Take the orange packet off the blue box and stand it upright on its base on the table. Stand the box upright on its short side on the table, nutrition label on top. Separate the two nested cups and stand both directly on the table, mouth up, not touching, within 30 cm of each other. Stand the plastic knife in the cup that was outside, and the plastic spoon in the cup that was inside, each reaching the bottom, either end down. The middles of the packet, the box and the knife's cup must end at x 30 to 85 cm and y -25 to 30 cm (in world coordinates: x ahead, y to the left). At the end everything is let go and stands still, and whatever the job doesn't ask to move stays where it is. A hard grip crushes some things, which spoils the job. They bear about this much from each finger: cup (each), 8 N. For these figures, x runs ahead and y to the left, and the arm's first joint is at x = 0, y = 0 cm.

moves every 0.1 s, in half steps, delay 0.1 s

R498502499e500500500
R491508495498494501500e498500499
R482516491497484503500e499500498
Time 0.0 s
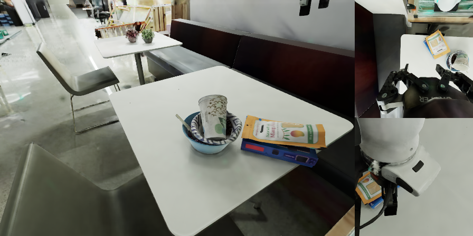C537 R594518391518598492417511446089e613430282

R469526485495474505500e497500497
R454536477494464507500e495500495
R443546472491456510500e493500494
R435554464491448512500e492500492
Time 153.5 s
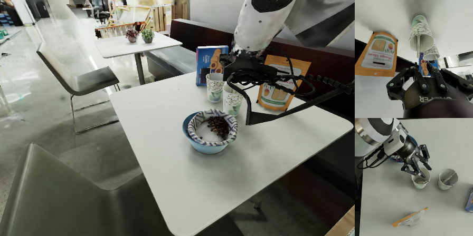C537 R551556404512568572402499518046e600433298

R509394484499500498540
R510438486499500498533
R509478488499500498525
R506502491497500497516
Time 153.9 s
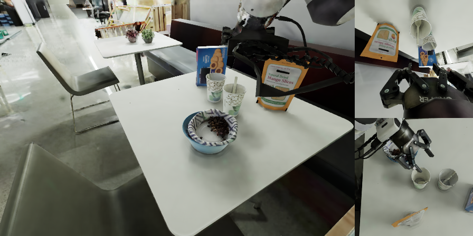C537 R551541403512567573401499517081e607430288

R503508497497500497508
R500504500
hold
hold
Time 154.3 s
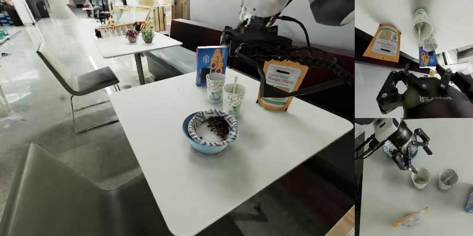C537 R552542402513568572401500517089e607430287

R497500503
R497500503
R495500503
R495500503
R495500503
R497500503
R497500503
R497500503
R497500503
hold
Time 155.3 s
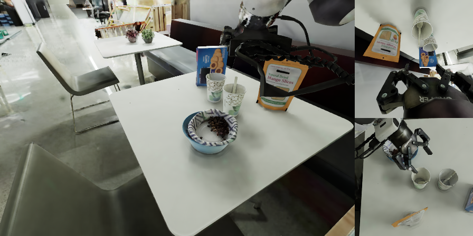C537 R552542402513568572401501517089e607430287

hold
hold
hold
hold
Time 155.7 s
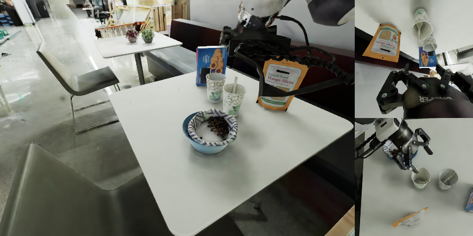C537 R552542402513568572401501517089e607430288

hold
hold
hold
hold
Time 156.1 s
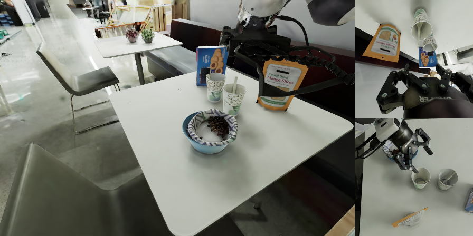C537 R552542402513568572401501517089e607430288

hold
hold
hold
hold
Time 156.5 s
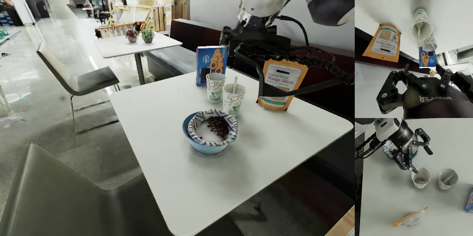C537 R552542402513568572401501517089e607430288

hold
hold
hold
hold
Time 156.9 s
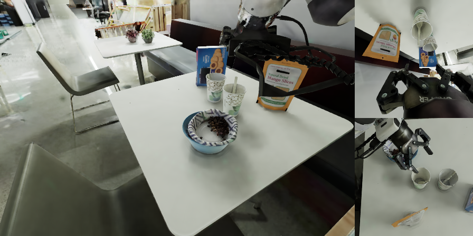C537 R552542402513568572401501517089e607430288

done
